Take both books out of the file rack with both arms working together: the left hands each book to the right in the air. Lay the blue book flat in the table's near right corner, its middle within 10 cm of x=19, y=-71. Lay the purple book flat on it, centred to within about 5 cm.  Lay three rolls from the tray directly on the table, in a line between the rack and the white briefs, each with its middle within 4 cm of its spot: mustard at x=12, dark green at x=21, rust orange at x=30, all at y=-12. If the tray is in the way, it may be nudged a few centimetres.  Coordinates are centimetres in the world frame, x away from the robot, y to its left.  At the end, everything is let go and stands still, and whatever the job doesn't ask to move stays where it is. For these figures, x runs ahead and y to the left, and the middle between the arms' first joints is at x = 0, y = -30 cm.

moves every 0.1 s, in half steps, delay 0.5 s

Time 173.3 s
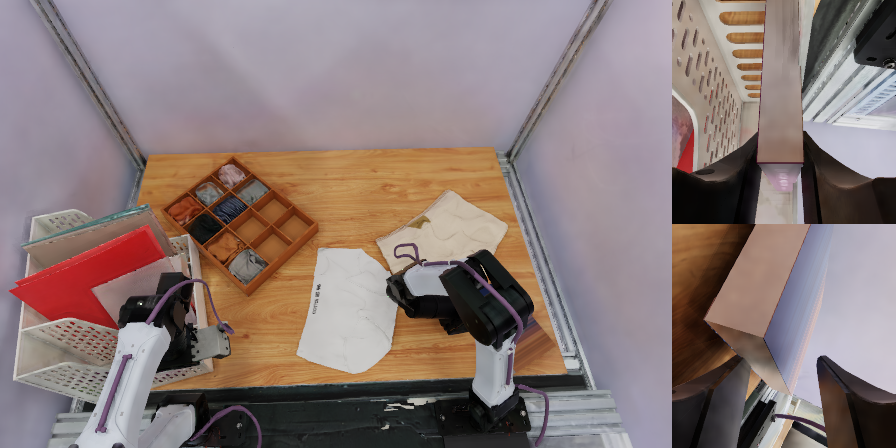C559 R591737322587546514544412515050 L410719294475597492525499403021

R474488493503492512500
R478492493503494512500
R478494493503494512500
R478492493503492512500
R478492493503492512500
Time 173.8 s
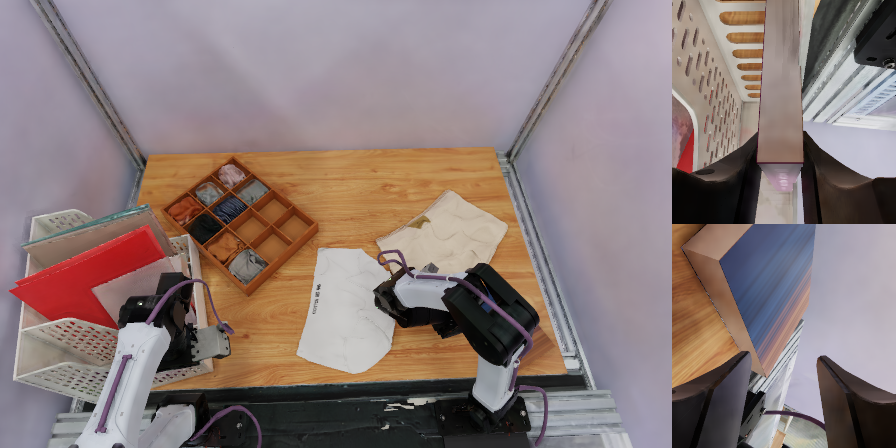C559 R585730321585547526543412519050 L410719294475597492525499403021

R478492493503492512500
R482498495501496512500
R484504497501498512500
R486508499501500512500
R486510499501500512500
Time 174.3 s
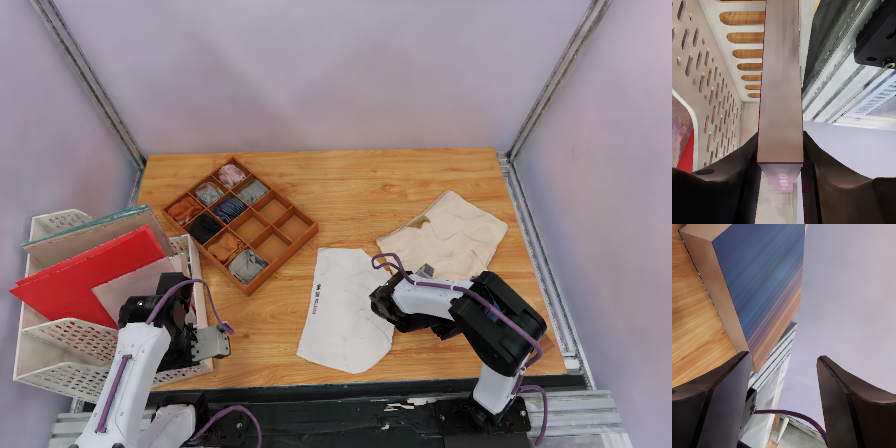C559 R583727320583546531542412521050 L410719294475597492525499403021

R486510499503500512500
R486510499503500512500
R486510499503500512500
R488510499502500510500
R492512502502502508500
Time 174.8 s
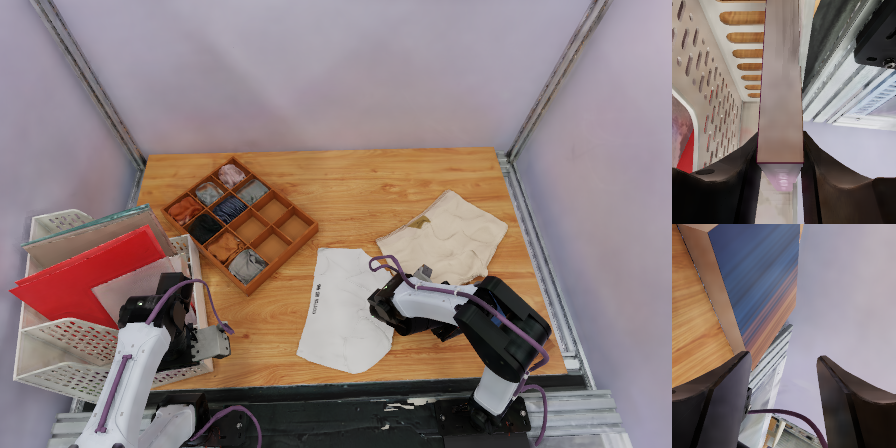C559 R582725319582547532541412522050 L410719294475597492525499403021

R494510502
R496508502
R498504502
hold
hold
hold
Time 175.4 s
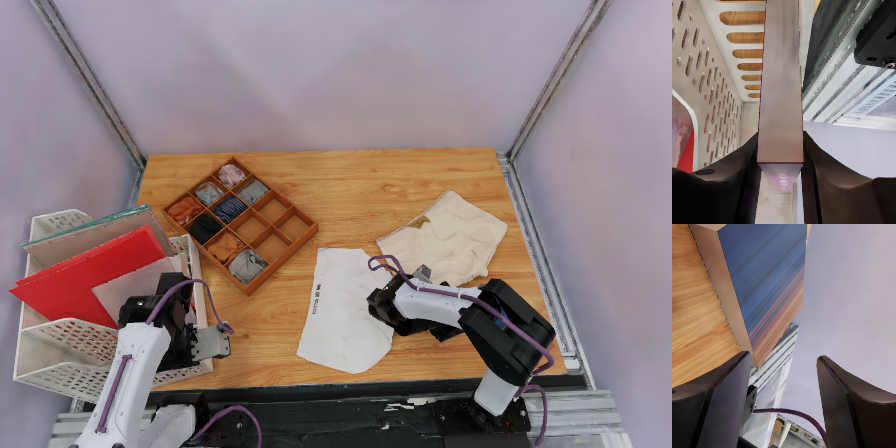C559 R581726319580550533545413521050 L410719294475597492525499403021

R498490502500494504500 L500494502502500500490
R494480504500490508500 L500486504504500500490
R486458507499478522500 L500462508510500500490
R477438511499468532500 L497440512514498499490
R471424513496458540500 L497414520522498499490
R467420512492452542500 L497394522526498499490
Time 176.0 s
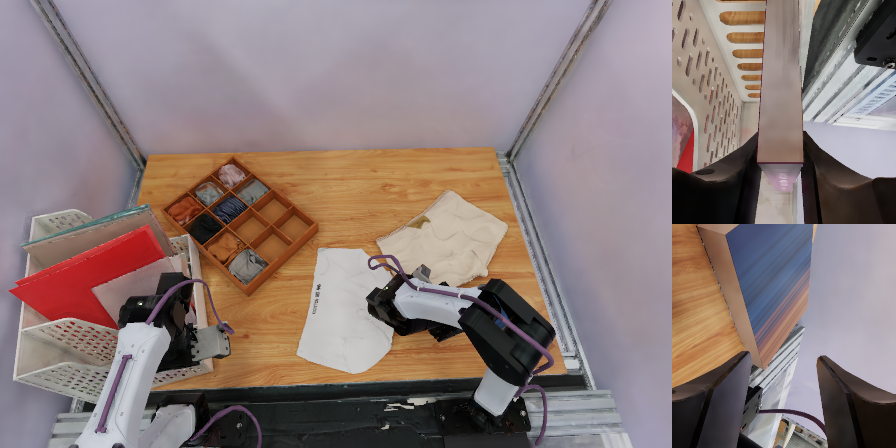C559 R580726319580551533546414521050 L410719294475597492525499403021

R463420516490450540508 L497376518530498499490
R455418522490446542508 L499364514532496498490
R449420524492446544510 L514364511537496490490
R447424522492446546500 L528368509539496480490
R441440519494446546507 L560394507540498466490
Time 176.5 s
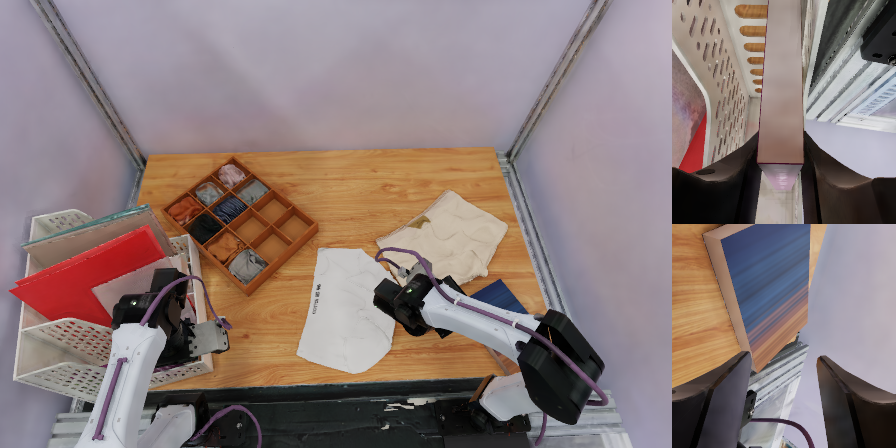C559 R578717320564563544558423526050 L410714297477597498525504403020

R433452517496444548500 L586414506538500454490
R423464514498444550507 L610416513539504446490
R417464514499444554500 L625404524539506440490
R411460516501444556500 L630384536539508438490
R407456518503444560500 L632378542537510436490
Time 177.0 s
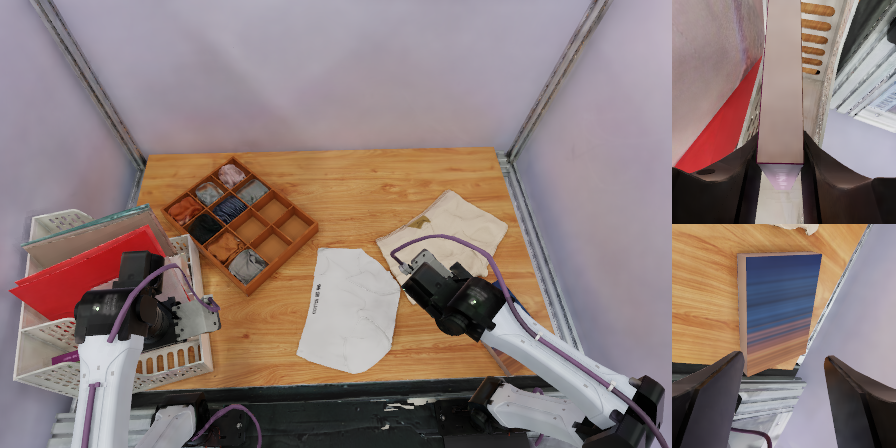C559 R572701321525579556566444550063 L413690302485597520528524407020

R405454520505442562500 L636392546529514431490
R401450519507442562500 L642410545521516427490
R401446517509440564500 L646436543514518425490
R399442513511440565500 L654448543514522421490
R401440513511438565500 L656462541510524418490
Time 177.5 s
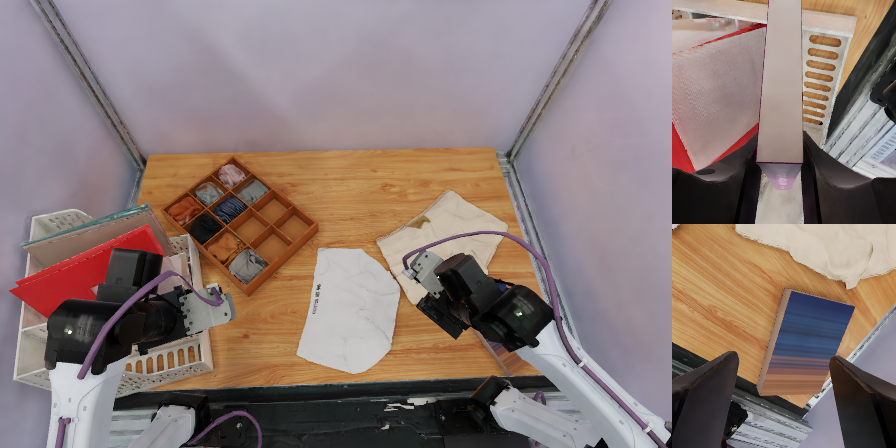C559 R564699320488585552562466571069 L433675305516591539528533410020

R403440509513438565500 L656474537506528416490
R404442507511438565500 L655478535504530416490
R406444506511438565500 L655474533504532414490
R408448504509438564500 L651468531506536412490
R412450502509438566500 L647460529506538412490
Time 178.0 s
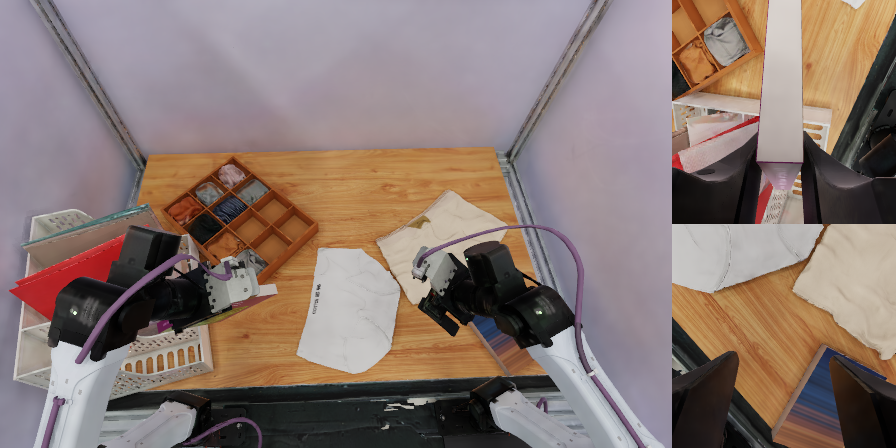C559 R554696320454578542551485584069 L452671310546582535529523407020

R416450498507440564500 L627448524508534420490
R418450498509442564500 L609438519511532428490
R420454496509450558500 L580428512515526445490
R422462494510456553500 L556422505516520457490
R436468497510466541500 L540420500518518467490
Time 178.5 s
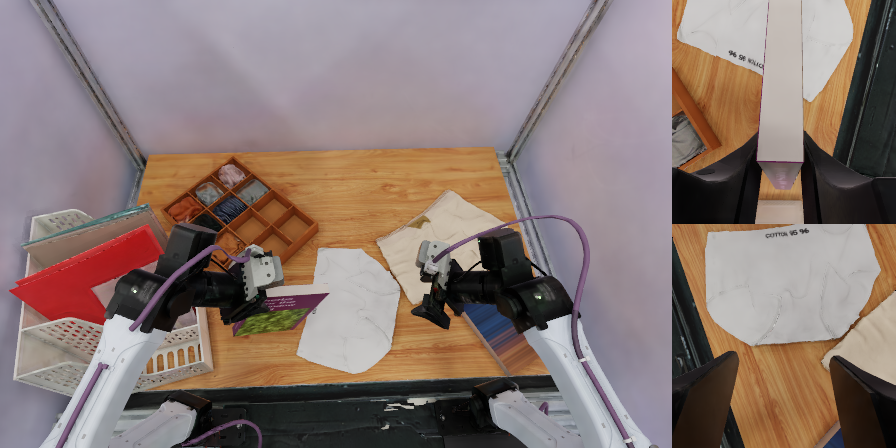C559 R540690321419555521526500597069 L475684315578560518523499403020

R444470495508474532500 L532428496515516473490
R462472500507482524500 L526436493513516477490
R476476499505488518500 L524440491513514479490
R484476499503490514500 L522444493513512481490
R488480497502490510500 L516450495511510484490
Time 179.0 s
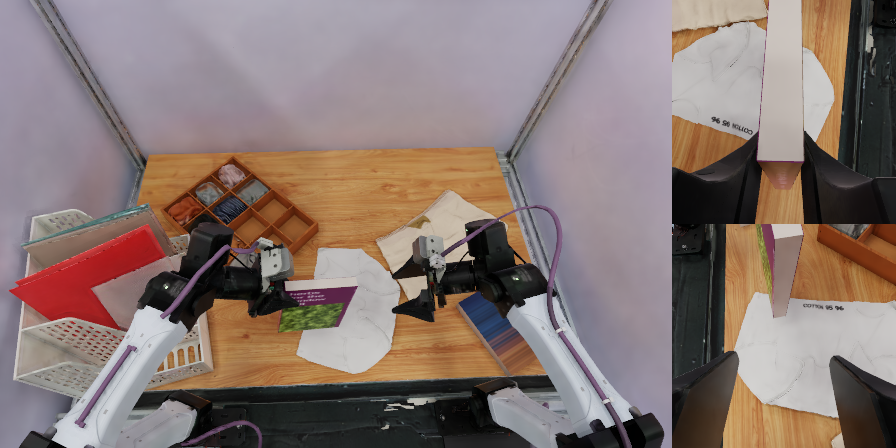C559 R529688321405531500501503600069 L485685319590542512516494401020

R490484496500490510500 L510458496511506488490
R490486496500490510500 L504468500508504492490
R490486496502492508500 L500482500506502496490
R494488498502494506500 L498494500
R496492498 L496502500
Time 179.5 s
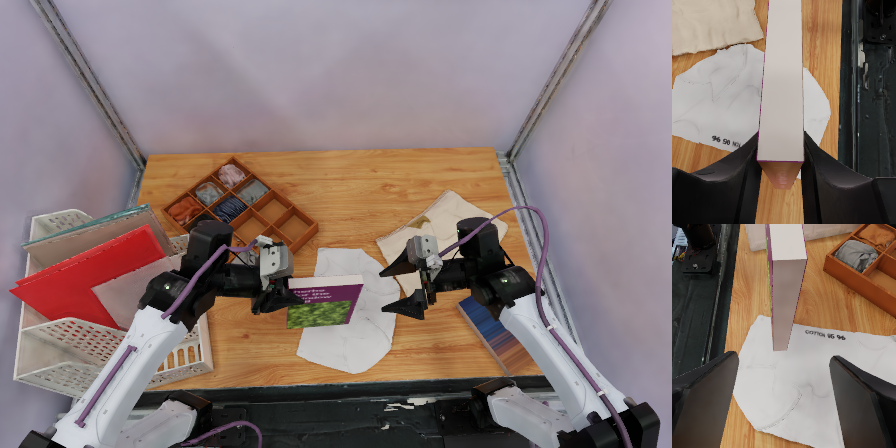C559 R525686321403525498498501600069 L488681318593536508511495401020

L496504502
L496504502
L498506502
L498506502
L498506502
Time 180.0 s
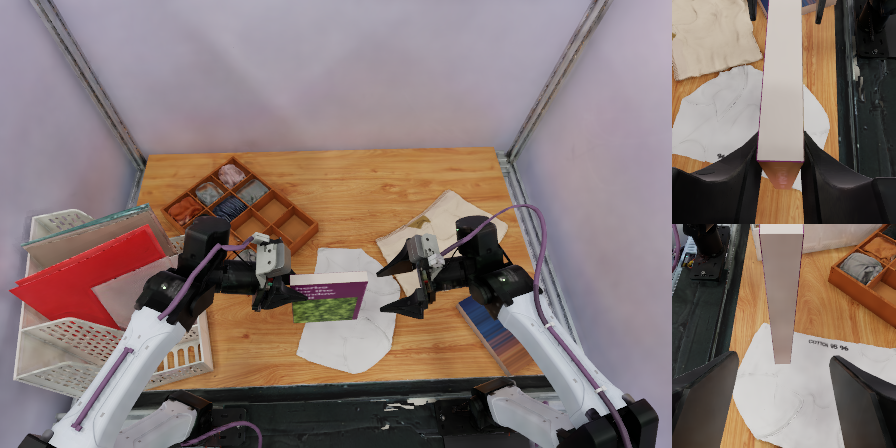C559 R524684320402521493493500600069 L489677318595531507508498400020

L498506502
L498506502
L498506502
R490500502 L498506502
R480498501 L498506502
R462500500500500498500 L498506502
R454504504502502498500 L498504502
R464510508 L498504502
R467514512500508498500
R473520515500510498500
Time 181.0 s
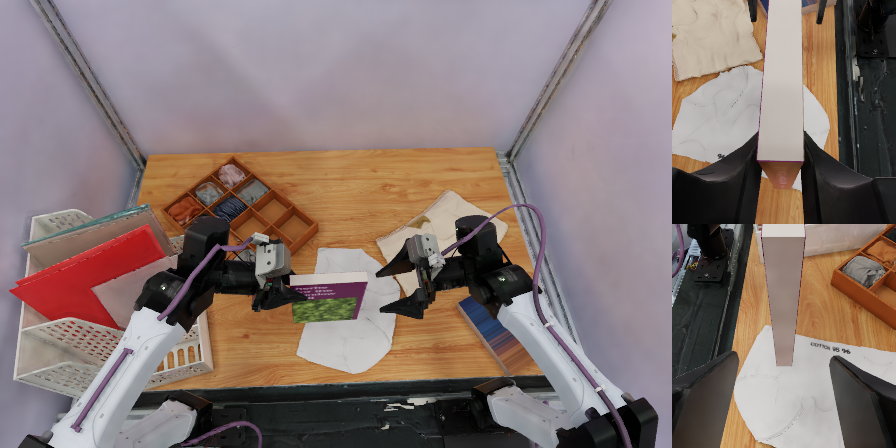C559 R523684320402520492492501600069 L489677318595531507508499400020

R473522513498508496500
R477522513500508496500
R481520513500508496500
R483518513502508498494
R483518511500508498494
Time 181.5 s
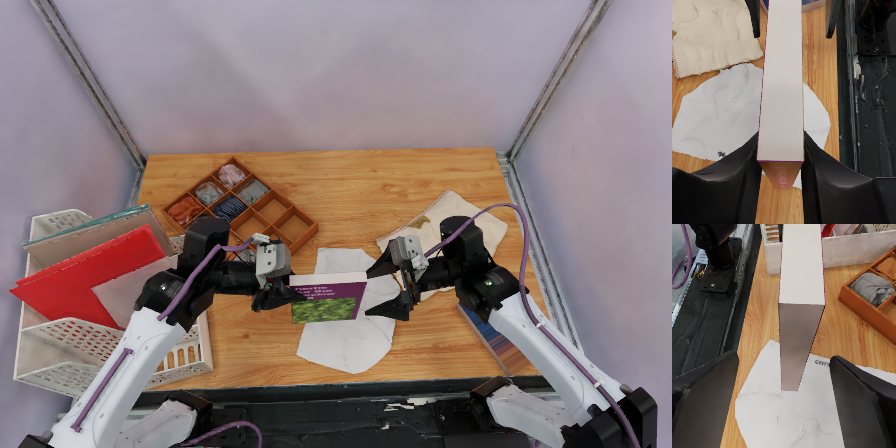C559 R515683318403519488488500599069 L489677318594532508508499400020

R484520509500508498500
R488520509500508498500
R494518510500508496460
R497518512500508496460
R499516512500508496460
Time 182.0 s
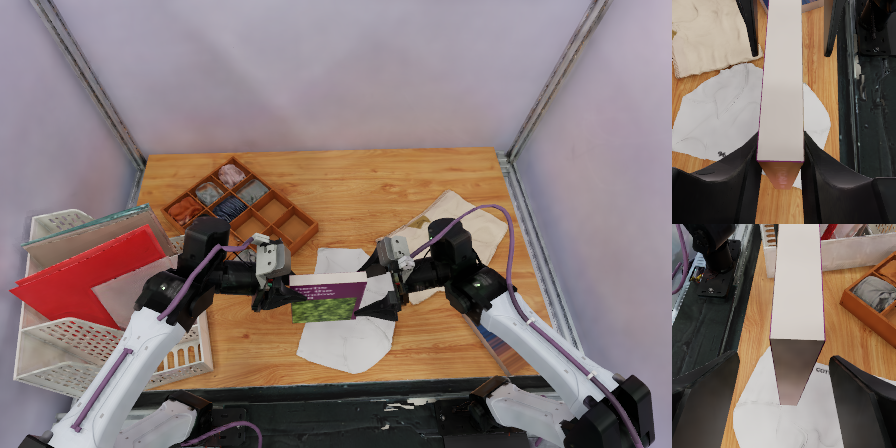C559 R510684318403520488488500599064 L489677318594532508508499400020

R502514506500506498474
R502514504500506498479
R502514502500504498480
R502512502500504498480
R504510500
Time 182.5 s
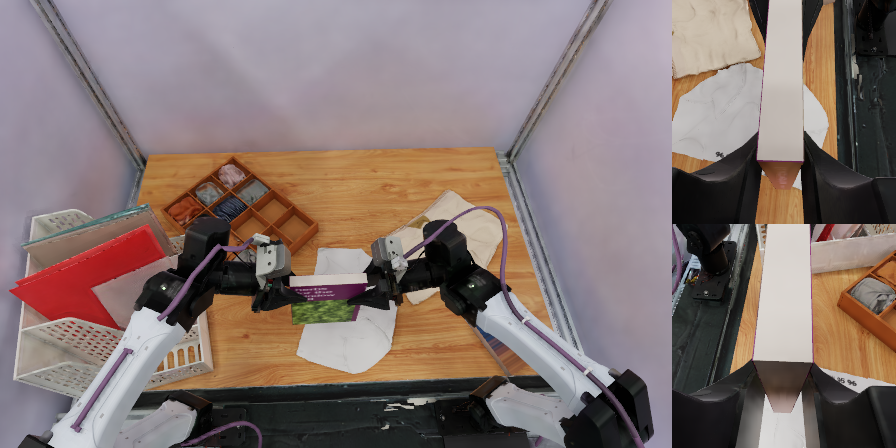C559 R509685319403520490490500599021 L489677317594532507508498400020

R504510498
R504508498 L502496500
R504508498 L502496500
R504508498 L502496500
R502508498 L502496500
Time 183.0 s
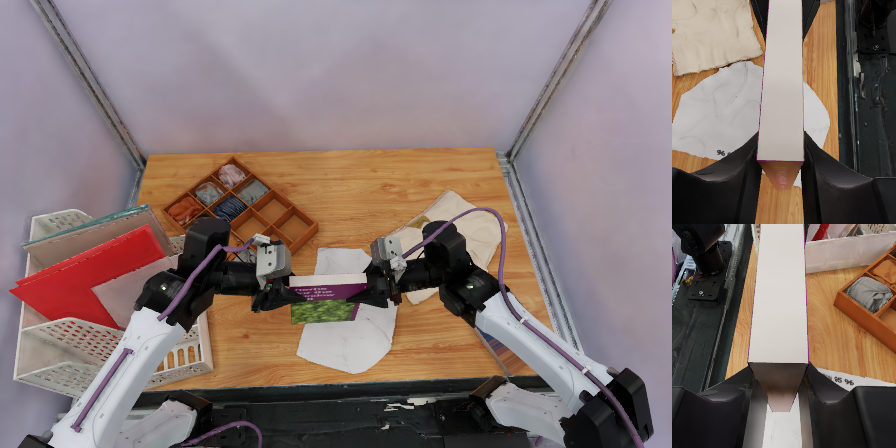C559 R508685320402520491491500600021 L488678318594533507508499400020

R502508498
R502508498
R502508498
R502506498
R502506498
R502506498
R502506500
R502504500
R502504500
R502504500
R502504500
R502504500
R502504500
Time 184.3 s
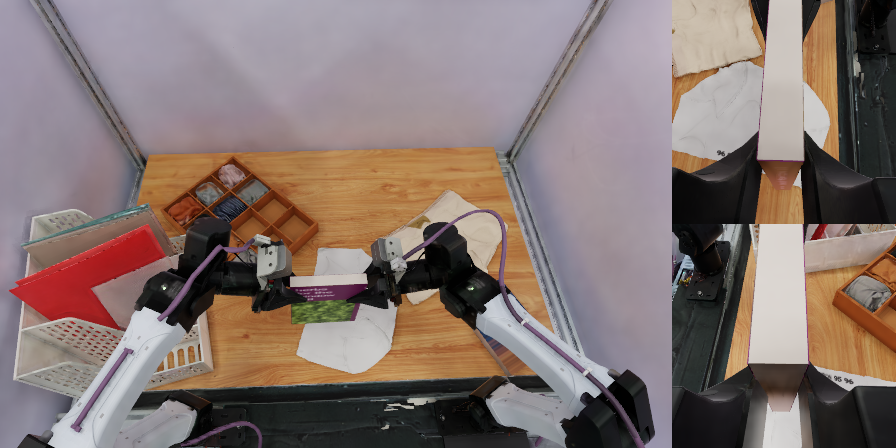C559 R509685319402520492492499600021 L489678318594533507508499400020

R502504500
hold
R500504500
L500498500500500500517
L500498500500500500517
L500498500502500500516
R494476506506498506490 L494512496
R485446513515496517490 L492524494494498510500
R485442513519496517490 L492526494492498510500
R485442513517496517490 L492526494492498510500
R503442514517500513490 L480522495490496510500
R521446513516502509490 L468518499490494510500
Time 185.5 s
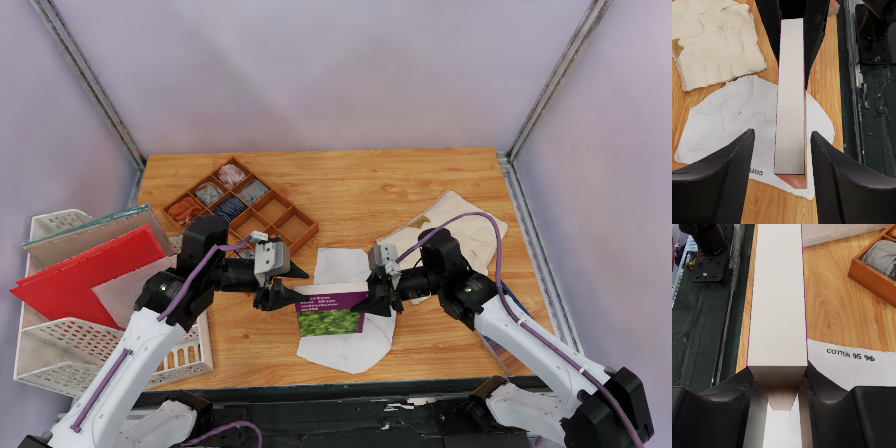C559 R511693318404528492494509599020 L490674319596528507507502400037

R556458511512512493490 L455518510483484511500
R584468508509520480490 L451518518477478515500
R590482502508528464490 L459530524465470518500
R588502500506536454490 L466544534455462522500
R584524500501542446490 L472560543447456526500
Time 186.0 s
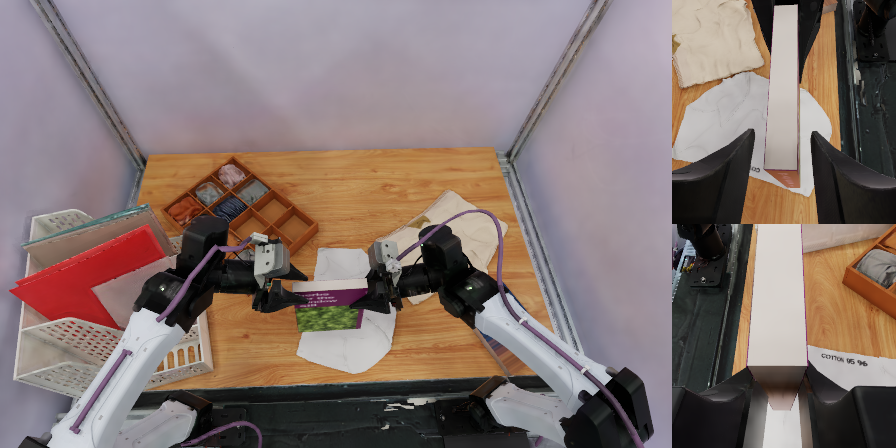C559 R510689319404525493494505600020 L488676318595530508508500400037

R584538502499546440490 L472566547443450527500
R586538506499550438490 L470562551445446527500
R586532510501550438490 L468556551447442528500
R588526512503552438490 L466554548449440526500
R591522514505554438490 L464554548451436526500
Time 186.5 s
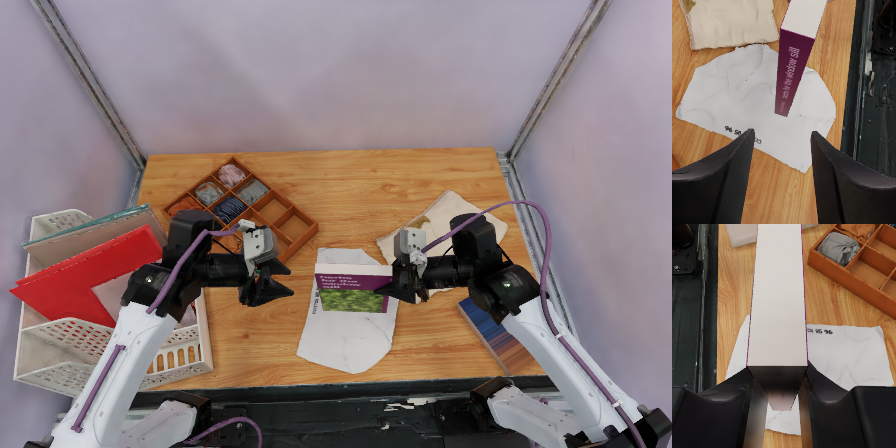C559 R523681322407536509509498600020 L482677323591538517523490403037

R593518516505558438490 L460556546453434524500
R595518518505560440490 L460554546455432524500
R597516523507562440490 L458552546457432524500
R599518523507562438490 L458552546459432524500
R599516523507562436490 L454550546463430524500
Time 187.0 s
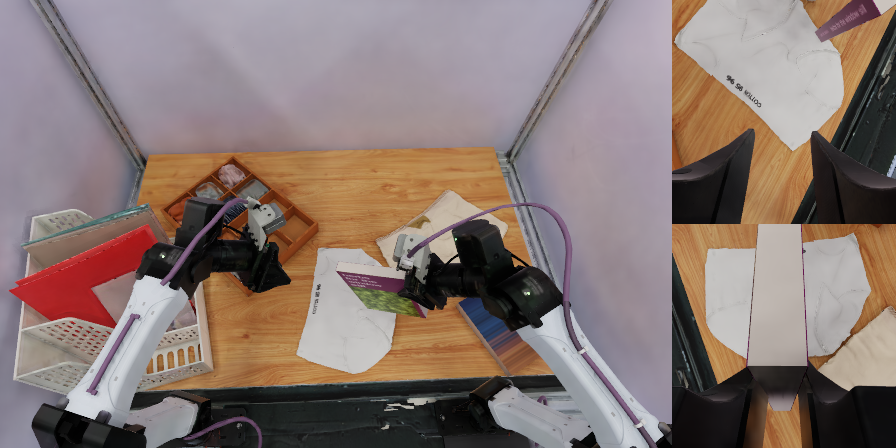C559 R535685322429564530531491594020 L477686332577558528552469420037

R601510521509562436490 L452552544465428524500
R605506521511562436490 L448548544469426525500
R607502519513562435490 L448546544473424525500
R609500517513562433490 L444546543477424525500
R609496515515560431490 L444546541479424525500
